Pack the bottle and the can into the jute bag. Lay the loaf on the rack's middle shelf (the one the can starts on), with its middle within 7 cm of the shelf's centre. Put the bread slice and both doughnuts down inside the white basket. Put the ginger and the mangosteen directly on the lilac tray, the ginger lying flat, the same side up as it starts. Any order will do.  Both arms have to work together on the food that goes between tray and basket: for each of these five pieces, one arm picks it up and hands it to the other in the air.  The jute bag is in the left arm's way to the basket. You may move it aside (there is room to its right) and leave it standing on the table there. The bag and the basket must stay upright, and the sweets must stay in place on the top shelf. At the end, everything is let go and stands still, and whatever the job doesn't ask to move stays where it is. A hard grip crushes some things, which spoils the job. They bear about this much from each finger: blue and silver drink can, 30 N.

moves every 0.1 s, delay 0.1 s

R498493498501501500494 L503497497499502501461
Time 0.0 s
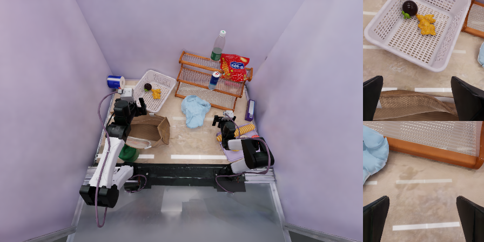C563 R585723376507523597600493495086 L447674365503537593599488501085

R496486495502501500494 L506494494497504502461
R492473491504503500500 L512488489495508504473
R487459488507504500500 L517480485494512505500
R488460487507505500500 L518481485494513505500
R488463495507507501500 L520483481492515507500
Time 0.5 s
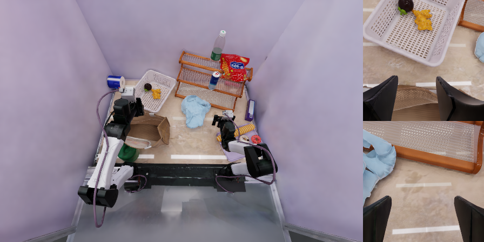C563 R583718374507520598600493494080 L449672363506541591599490498047

R488467503506509501500 L522487477489517508500
R488471508506509501500 L521489479489516508500
R486467520509509501500 L520489478490516507500
R486470528510510501500 L518491477489516507500
R483472535511510501500 L519491476489516508500
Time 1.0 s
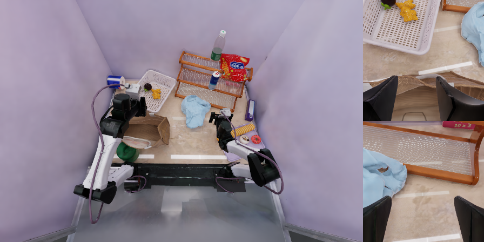C563 R576706374512512599599493489080 L456664357518549586598496482047

R480468538514510502500 L520491476489517508500
R480463539516510502500 L520495475489517508500
R480460539518510502500 L519498475488516508500
R487466528514508502500 L513501481491512506500
R489468528514507502500 L514504480491513506500
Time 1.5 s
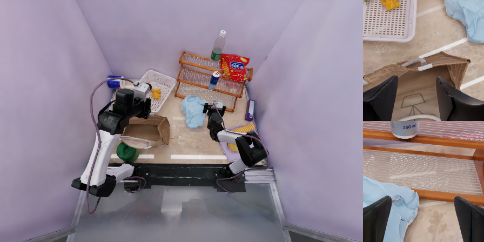C563 R568702388521504598598493479080 L464659350528560575594500465047

R490469531513507502500 L515506477491514506500
R488471534513506502500 L517504478491515506500
R491476537510505501500 L522504475490518507500
R497479536508504501500 L523506472488519508500
R500481528506503501500 L518506477490516507500
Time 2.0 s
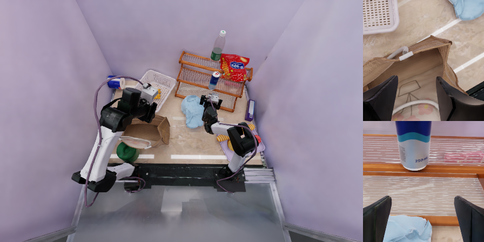C563 R563696402528492596596496472080 L471660343535570562586502449047

R504485521505502501500 L516508476490515507500
R508490515503502500500 L514509477491514506500
R507492514 L514507478492514506500
R504493511 L513509483493512504500
R501493508 L509510487494509503500
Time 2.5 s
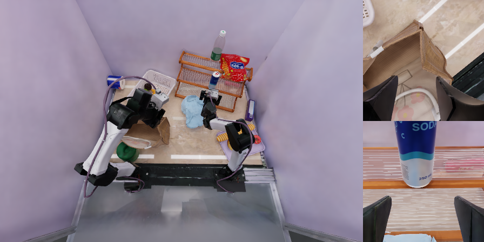C563 R564693408531489595595498469080 L477662336539578548576502435047

R500493506 L507510490495507502500
R500493506 L507511491496507502500
R499493506 L506512493496506502500
R500493506 L505514495496505502500
R500494505 L505513497497504502500
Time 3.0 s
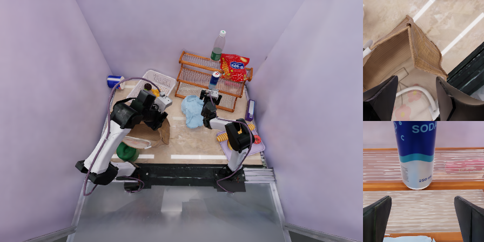C563 R564693408531489594595498469080 L480665334540581542571501430047

R500495504 L505513498498504501500
R500495504 L505510499499504500500
R500495504 L505506500500503499500
R500495504 L505501501501503499500
R500496503 L505499500501503498500
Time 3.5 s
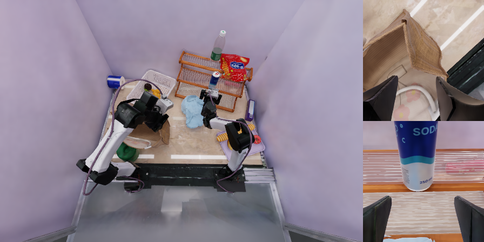C563 R564693409531489594595498469080 L480669333538584539570501429047

R500496503 L504500500501503498500
R501497503 L504500500501503498500
R501497503 L504500500501502499500
R501497502 L503500499
R500497502 L503499499
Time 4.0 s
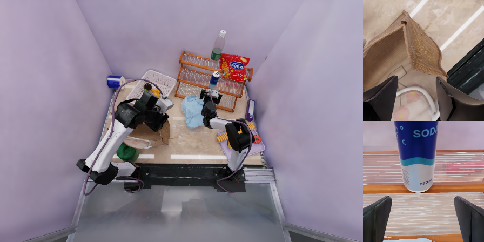C563 R564692409531488594595498469080 L480669333539584539570501429047

R500498502 L503499500
R500497502 L503500500
R500498502 L503500500
R500498502 L503500500
R500497502 L503499500
R500498502 L502500500
R500498502 L502500500
R500498502
R500498502
R500498502
R500498502
R500498501
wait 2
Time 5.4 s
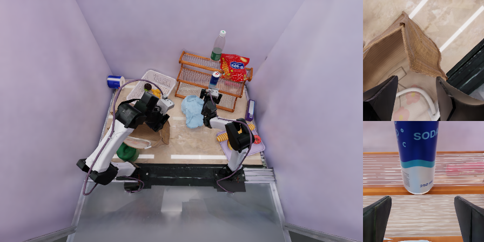C563 R564692410530488594595498469080 L481669333539584539570501428047

hold
hold
hold
hold
hold
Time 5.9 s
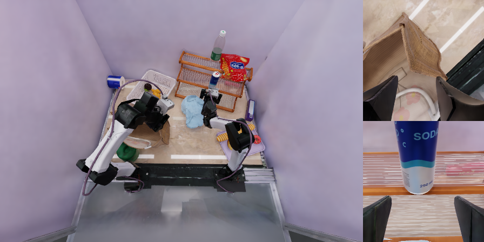C563 R564692410530488594595498469080 L481669333540583539569501428047

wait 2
R500500503 L500502502500498500500
R500500506 L500504505500496500500
R500501514 L500509510500492500500
R501503519 L500513514500488499500
R503505524 L499517517501487499500
R505506526 L499519518501486499500
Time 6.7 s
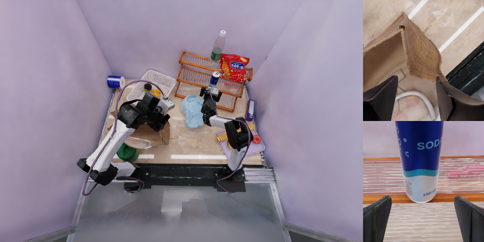C563 R564691414531487594595499469080 L482673334538584539571500430047

R506506525 L500517516502489499500
R506505522 L500514514503491499500
R504506517 L500511512503493499500
R502505514 L499508510503494499500
R501504512 L499506509503495499500
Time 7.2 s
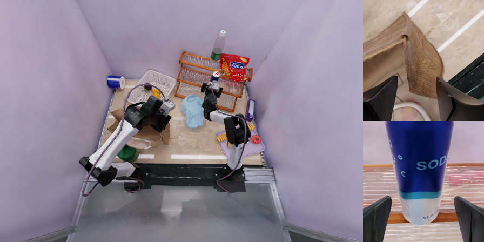C563 R567691422532487594595498468080 L483681337536584540575499434047

R501504511 L499505508503495499500
R501504510 L498505508502495499500
R501504508 L498503507502495500500
R501505508 L498504507502495500500
R501505508 L497505507502495500500
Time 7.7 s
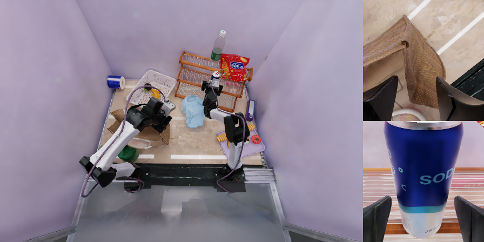C563 R568691427531487594595497469080 L484684338537583541575500434047

R501504506 L497504506501495500500
R501504504 L497501506501495500500
R500503502 L497498506502495500500
R499503501 L497498505501495500500
R499503501 L496498504501496500500
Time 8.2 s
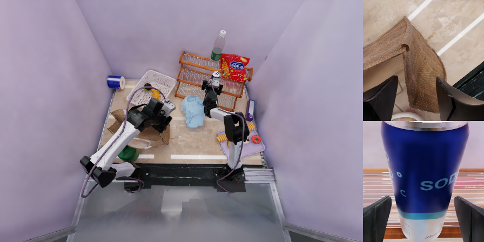C563 R568692428531488594595496469080 L484685338537583542576500434047

R500503501 L496499504501496500500
R500503501 L496499504501496500500
R499503501 L496499504501496500500
R500503501 L495499504501495501500
R500503501 L495499504501495501500
R500503501 L495499504501495501500
R500503501 L496499504501496500500
R500503501 L496499504501496500500
R500503501 L496499503501496500500
R500502500 L496499503500496500500
L496499503500496500500
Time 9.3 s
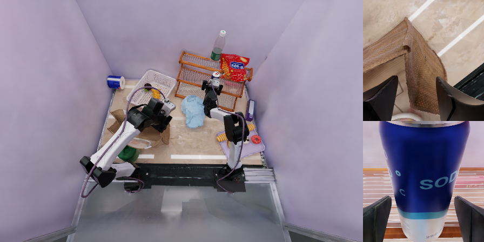C563 R568692428530488594595498469080 L484685339536583543576500435047

L496499502500497500500
L496499503500497500500
L496499503500497500500
L496499503500497501500
L496499503500496501500
L496499503500496501500
L496499503500497500500
L496499503500497500500
L497499502
R500499500500500500466 L496499503500497501460
R500499500500500500466 L496499503500497501460
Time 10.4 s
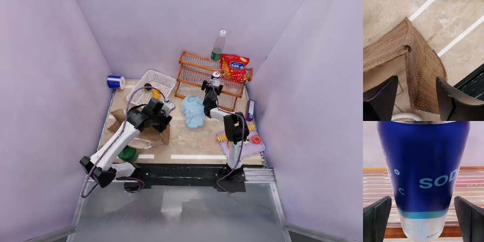C563 R568693428530488595595498469075 L484685339536583543576500435040

R500499500500500500476 L496499503500497501467
R500499500500500500495 L497499502500497500494
R500499500500500500495 L497499502500497500494
R500499500500500500495 L497499502500497500494
R500499500500500500505 L497499502
L497499502
L497499502
L497499502
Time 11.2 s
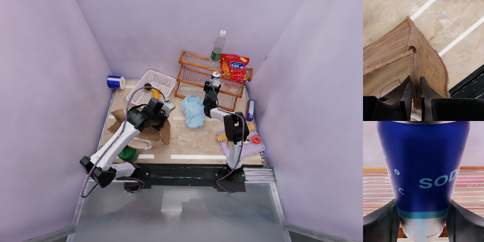C563 R568693428530488595595498469051 L484685339536583543577500436007

R494500498 L497496501
R489500496 L497493500
R483492493501500501500 L496488499
R480484491503500502500 L495483498
R475477490504500503500 L496476498
R474469490505500503500 L498474498
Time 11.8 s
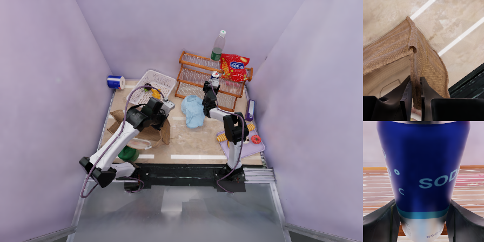C563 R567693428531488594595498469051 L483683339536583544578500437007

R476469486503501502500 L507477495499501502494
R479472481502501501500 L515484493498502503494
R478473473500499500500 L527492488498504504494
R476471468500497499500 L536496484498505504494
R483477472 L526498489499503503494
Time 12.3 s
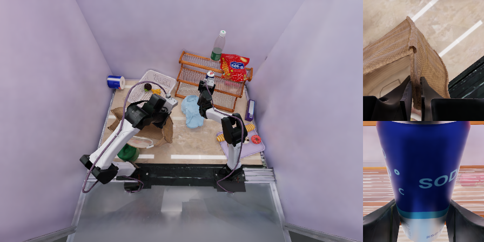C563 R557688424529489595596500471051 L489674337538581544577499436007

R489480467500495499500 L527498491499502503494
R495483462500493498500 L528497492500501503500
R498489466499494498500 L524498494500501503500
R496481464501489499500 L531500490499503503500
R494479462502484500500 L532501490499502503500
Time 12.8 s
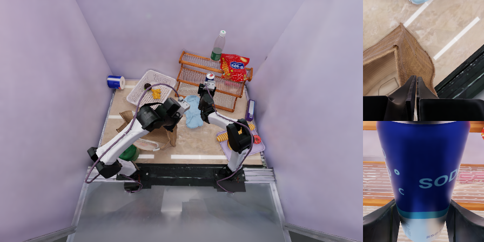C563 R555683414524490597597498476051 L501673333540581542573499432000

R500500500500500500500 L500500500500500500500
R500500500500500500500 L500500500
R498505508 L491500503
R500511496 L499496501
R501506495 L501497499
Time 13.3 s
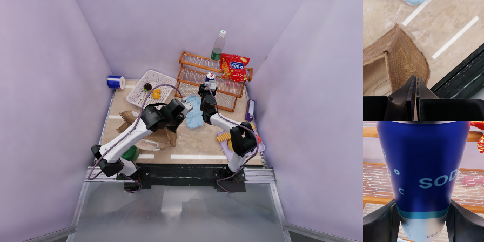C563 R554679411518489598598499482051 L504673332539582541574499432000

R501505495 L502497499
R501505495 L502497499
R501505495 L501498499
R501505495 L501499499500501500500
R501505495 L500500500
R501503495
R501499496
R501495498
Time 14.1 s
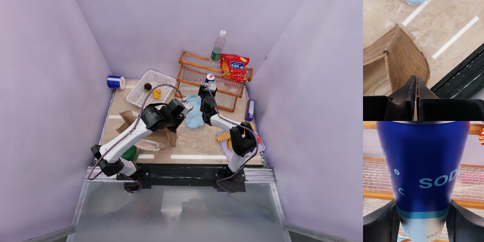C563 R554681410518491598598497482051 L504673332539582541574499432000

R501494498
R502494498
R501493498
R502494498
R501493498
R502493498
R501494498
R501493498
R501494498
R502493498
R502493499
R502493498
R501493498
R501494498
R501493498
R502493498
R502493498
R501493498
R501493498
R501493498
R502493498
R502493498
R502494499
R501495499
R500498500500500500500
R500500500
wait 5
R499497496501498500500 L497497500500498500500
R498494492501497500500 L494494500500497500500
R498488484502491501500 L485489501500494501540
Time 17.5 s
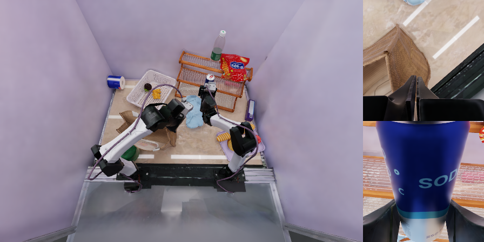C563 R554683410518492598598496482051 L504673332539582541573499432000

R497477477503486502500 L477484502500491502540
R497471476503480502500 L472483501500489502538
R497471478503476503500 L469487501500489502508
R500479485500473501500 L475496499499491503505
R500490488497471500500 L482501499499493503500
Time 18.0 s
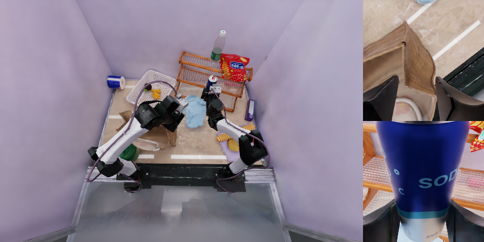C563 R555675402504489599600498495051 L499669334537582544578499437046

R496495490495469499500 L489503498499495503500
R493496488495467499500 L493505499499496503500
R492496487495467499500 L493505499498496503500
R491496487495470499500 L493505498498496503500
R490496488495474500500 L493505498499497503500
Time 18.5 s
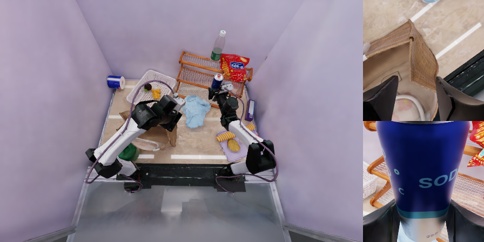C563 R560670399476490597597499524051 L496668334535581546580500439046

R489494489496477500500 L494505498499497503500
R491488490498480501500 L494505498499497503500
R494481491500482501500 L494504499499497503500
R496479492502485501500 L494504499499497503500
R496479493502487501500 L494504499499497503500
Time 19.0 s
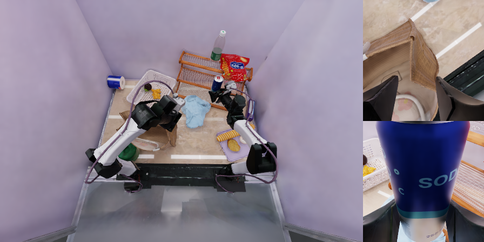C563 R560672396452497588588501548051 L496669334535582546580500440046

R497480493502489501500 L494504499499497503500
R497481495502492501500 L494504499499497502500
R498483497503494501500 L495503498499497502500
R498484498503496501500 L496503498498498502500
R499484499503497501500 L497502498
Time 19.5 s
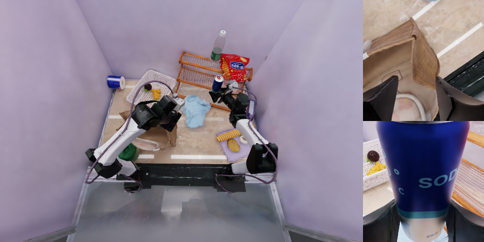C563 R559671394444498583583502556051 L495669334533582546581501441046

R501484500503498501500 L498501498
R501484500503499501500 L498501499
R501484501503499501500
R501484501503499501500
R501484501503499501500
R501484501503499501500
R501484501503499501500
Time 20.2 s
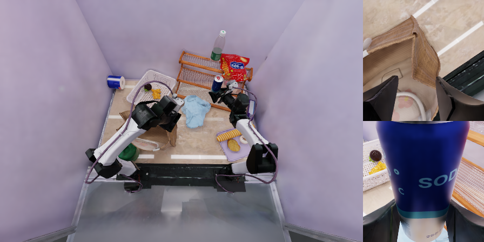C563 R558671394443498582582502557051 L494669333533583546581501441046

R501484501503499501500
R501486501
R501491500
R500497499
L501499501
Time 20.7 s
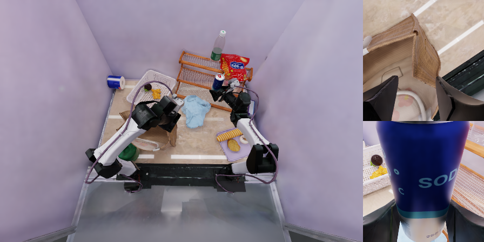C563 R559667394442495582582501558051 L494670333532583545581501442046

L501499501
L501499501
L501499501
L501499501
L502499501
hold
L502500501
hold
L502501501
L501504502500502500500
L500508503500504500500
L500516505500506500500
L501523505501509500500
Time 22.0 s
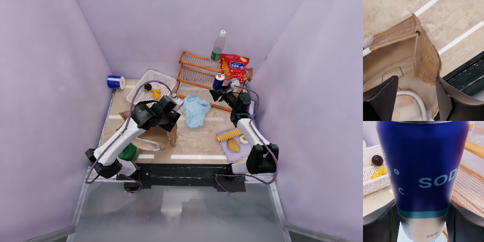C563 R559666394442495581581501558051 L493670334531584546582501443046

L504524505502509498500
L508519505503509496500
L510513506503507495500
L511509506503506495500
L511508506503505496500
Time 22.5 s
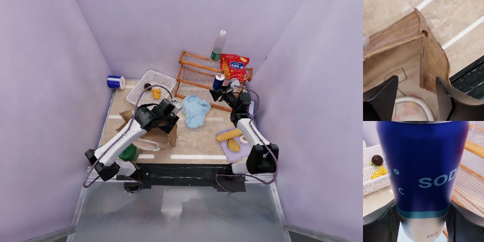C563 R559666394442495581581501558051 L491679335530585543580502440046

L509508504503505496500
L508508503503505497500
L507507502503504497500
L507506502502504497500
L507506502502504497500
